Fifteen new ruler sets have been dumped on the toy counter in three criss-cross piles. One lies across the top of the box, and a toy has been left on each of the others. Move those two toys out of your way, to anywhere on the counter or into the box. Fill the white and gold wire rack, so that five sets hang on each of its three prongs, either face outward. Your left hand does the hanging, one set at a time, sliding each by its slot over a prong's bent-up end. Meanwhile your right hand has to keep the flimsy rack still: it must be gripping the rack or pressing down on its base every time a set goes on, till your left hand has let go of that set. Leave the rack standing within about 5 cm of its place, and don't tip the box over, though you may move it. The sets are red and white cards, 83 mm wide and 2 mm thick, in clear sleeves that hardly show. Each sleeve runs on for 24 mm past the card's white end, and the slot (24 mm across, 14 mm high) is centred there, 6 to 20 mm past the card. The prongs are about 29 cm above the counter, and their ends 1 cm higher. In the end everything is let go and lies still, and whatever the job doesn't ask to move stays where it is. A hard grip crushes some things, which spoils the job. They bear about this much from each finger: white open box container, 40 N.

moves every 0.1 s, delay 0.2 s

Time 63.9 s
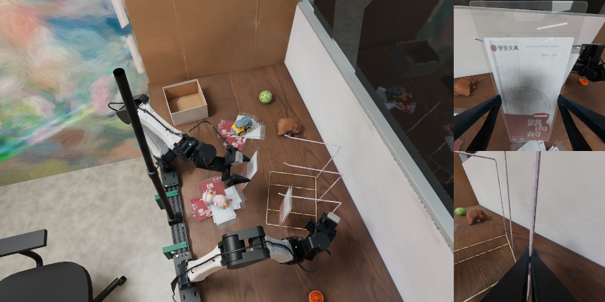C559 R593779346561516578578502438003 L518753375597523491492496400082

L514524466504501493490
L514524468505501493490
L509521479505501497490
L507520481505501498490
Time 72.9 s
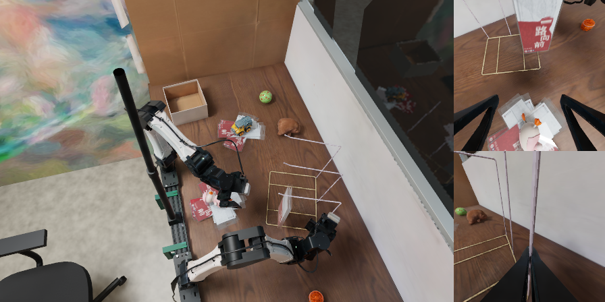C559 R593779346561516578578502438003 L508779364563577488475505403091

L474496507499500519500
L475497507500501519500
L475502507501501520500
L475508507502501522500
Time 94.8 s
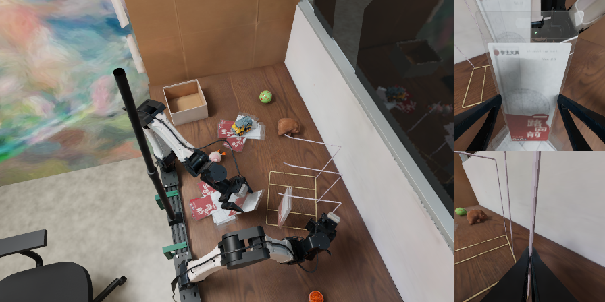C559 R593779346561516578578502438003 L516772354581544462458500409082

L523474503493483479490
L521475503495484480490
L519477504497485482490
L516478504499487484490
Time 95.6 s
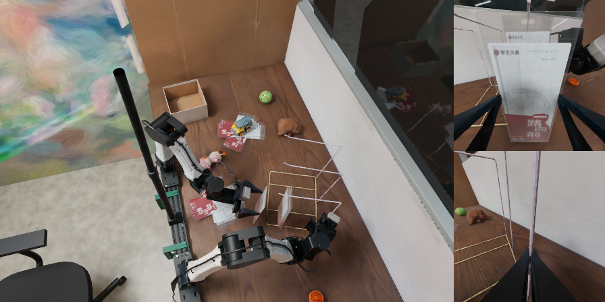C559 R593779346561516578578502438003 L527770353598511482482502402083

L515467495496497491490
L516466495496497490490
L514466496496497491490
L511467498496498492490
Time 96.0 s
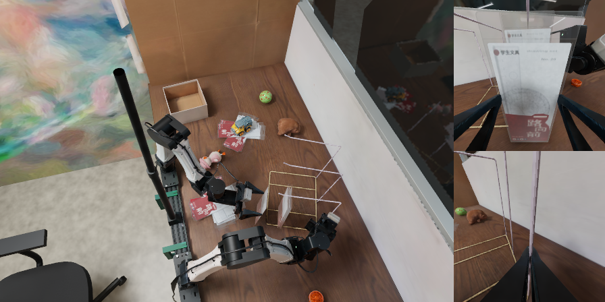C559 R593779346561516578578502438003 L529771353598510483483503401083

L510467499496498492490
L509467499495498493490
L509468500495498493490
L509467500495498493490
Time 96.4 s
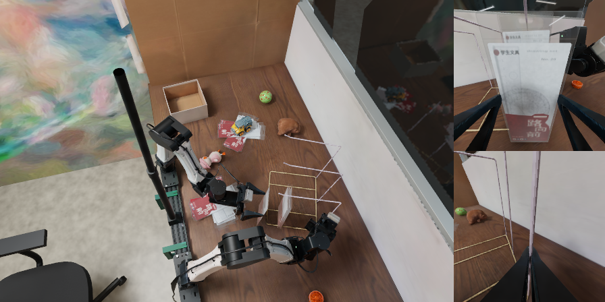C559 R593779346561516578578502438003 L530771352598508484483504401083

L507473501496498494490
L504479502497499495490
L501485502498499497490
L500488501
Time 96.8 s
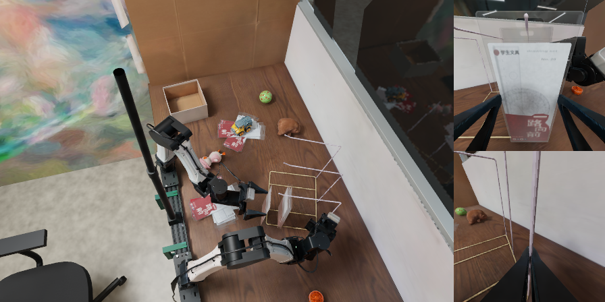C559 R593779346561516578578502438003 L532766351599505485485502401083

L499490500
L499495500
hold
L500502499
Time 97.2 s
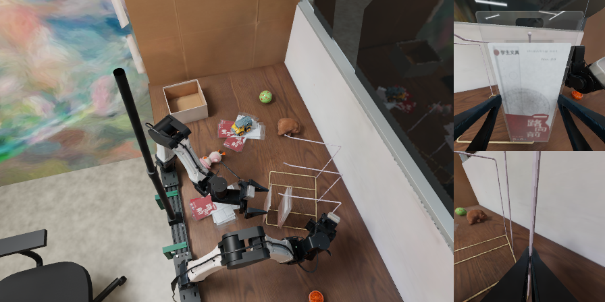C559 R593779346561516578578502438003 L532762352599501486486500401083

hold
hold
hold
L503501499
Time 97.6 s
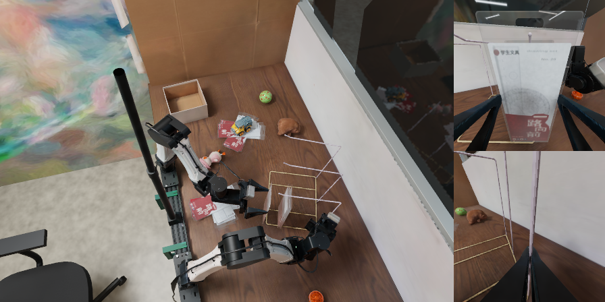C559 R593779346561516578578502438003 L532762352599502486486501401083

L506501498
L508501498
L509505499
L510509498
L510512497
L508514496502502502490
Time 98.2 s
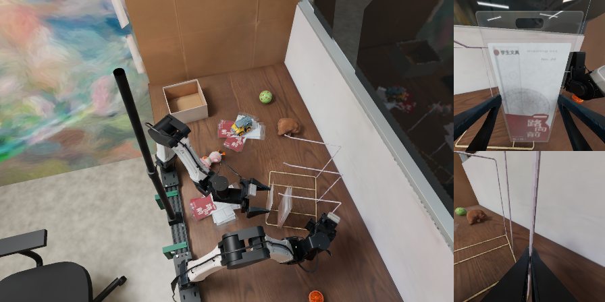C559 R593779346561516578578502438003 L534759352599499487487499401083

L505516496503502503490
L504516496503502503490
L503515496502502503490
L503515496502502502490
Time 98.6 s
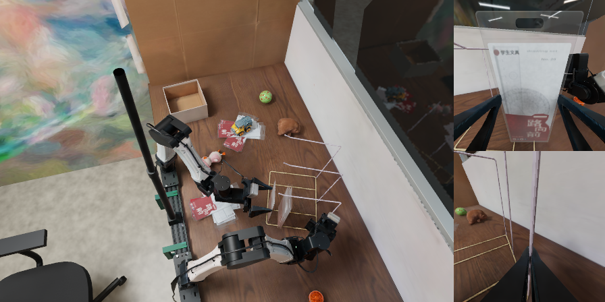C559 R593779346561516578578502438003 L536759352599499488488499401083

L503515496502502502490
L502512497502502502490
L501505499
hold
hold
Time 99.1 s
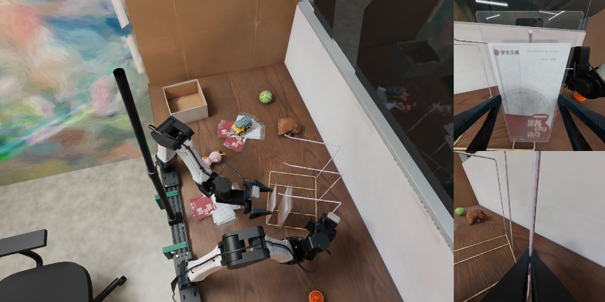C559 R593779346561516578578502438003 L536762351599502486486500401083

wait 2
L502502500
L504503500
L505502499
L506499499
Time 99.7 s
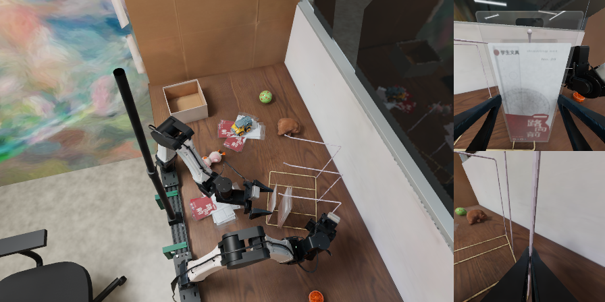C559 R593779346561516578578502438003 L537763351599502485485501401083

L506497498
L507498498
L508501498
L509502498
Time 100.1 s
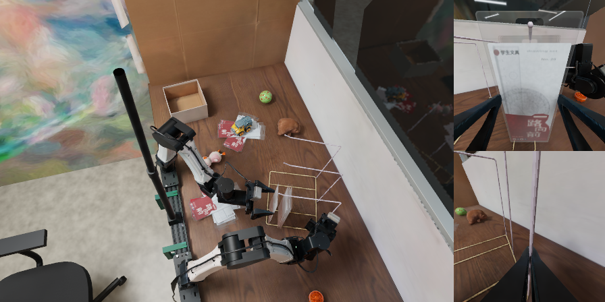C559 R593779346561516578578502438003 L538764351599502486486501401083

L510504498
L510503498
L509503498
L508502498
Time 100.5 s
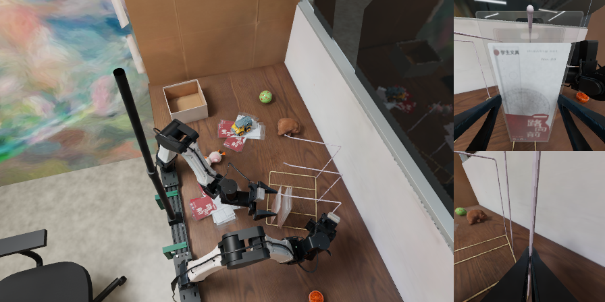C559 R593779346561516578578502438003 L541765351599503486486501401083

L508502498
L509502498
L508501498
L505500498
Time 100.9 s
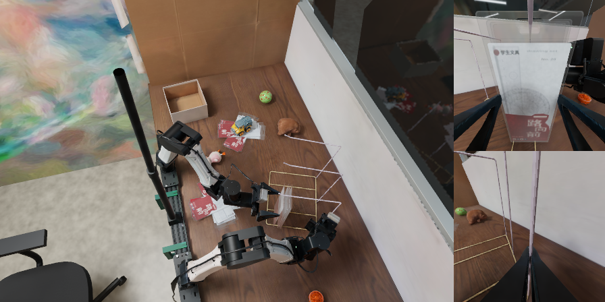C559 R593779346561516578578502438003 L544767350599502486486501401083

L503500499
hold
hold
hold
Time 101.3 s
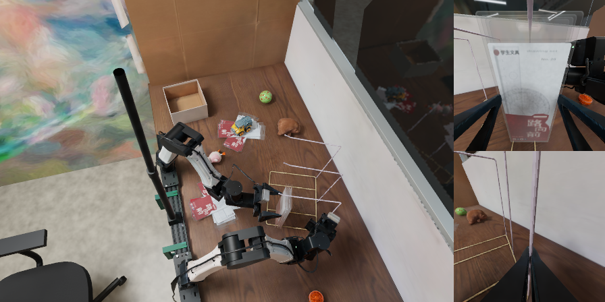C559 R593779346561516578578502438003 L545767350599502485485501401083

hold
hold
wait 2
L500500500500500500514
L500500500500500500509
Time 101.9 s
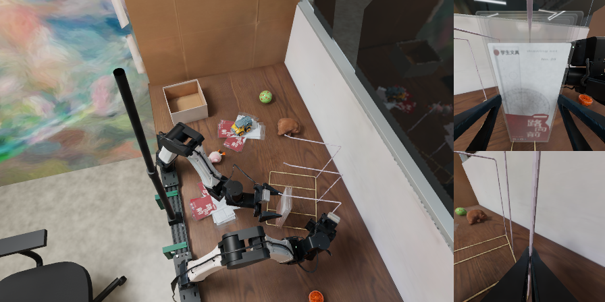C559 R593779346561516578578502438003 L545767350599502485485501401083

L500500500500500500507
hold
L491500501
L482500502
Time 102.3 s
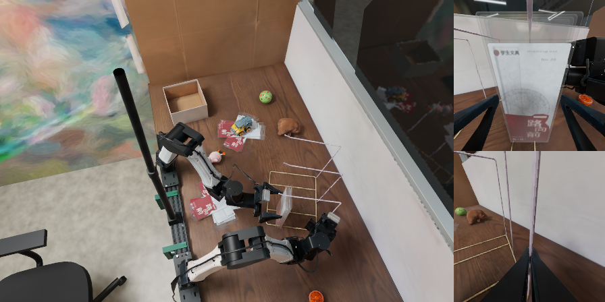C559 R593779346561516578578502438003 L545767350599502485485501401091

L471504505500498504500
L462504508501497508500
L460499510500494512500
L462498513498491516500
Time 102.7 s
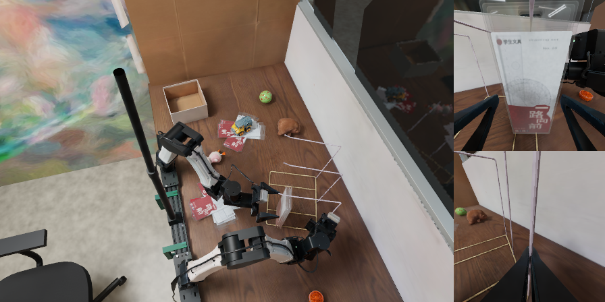C559 R593779346561516578578502438003 L540771351599508486485504401091

L464502517496488518500
L466502517494487518500
L469499516492486517500
L473493512490486515500
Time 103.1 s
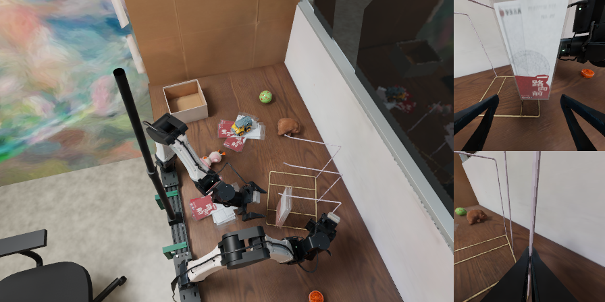C559 R593779346561516578578502438003 L528777356593536495491510401091

L475491510488485513500
L475493508488485513500
L475496508488485514500
L475497506487486514500
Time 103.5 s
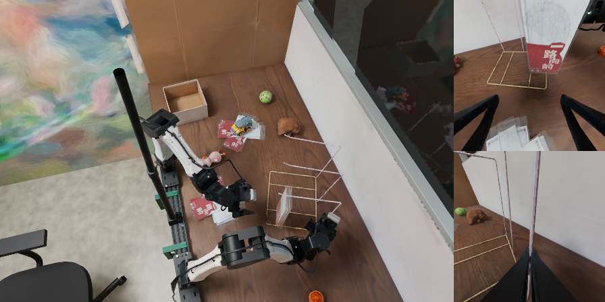C559 R593779346561516578578502438003 L519782361580559508502511401091

L475499504486487515500
L475503504486487516500
L475506503487487517500
L475509504487488519500
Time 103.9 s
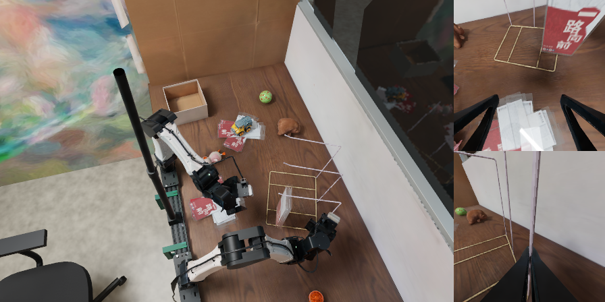C559 R593779346561516578578502438003 L511785365566574515512509401091

L476513506488487520500
L475517507489487521500
L475519506489488522500
L475520506489488522500
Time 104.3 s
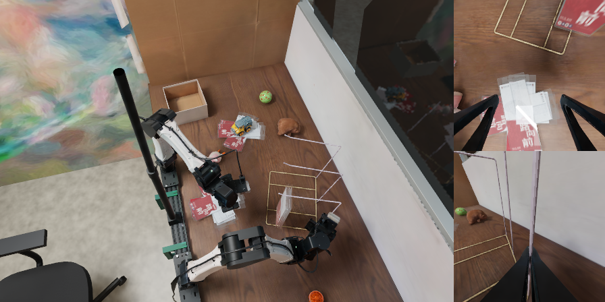C559 R593779346561516578578502438003 L501789368543589514524504403091

L475520506489489522500
L475521505489489523500
L476522506489490522500
L478522505490491520500
